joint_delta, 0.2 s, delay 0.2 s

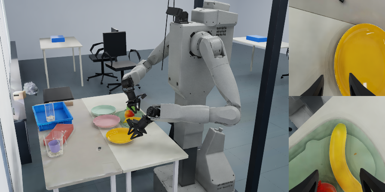R joints -26 -45 55 112 23 -3 87, 369 -94 94, -26 26 -93, 65 76 3, 59. L joints -6 38 -20 -111 82 34 -37, 510 196 64, 59 -28 -75, 7 -92 39, 35. Camera 985 1688 892, -33 -88 -34, -94 35 0

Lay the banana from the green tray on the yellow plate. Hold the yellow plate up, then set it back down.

R461509546483501520510499 L502501499501505502500501
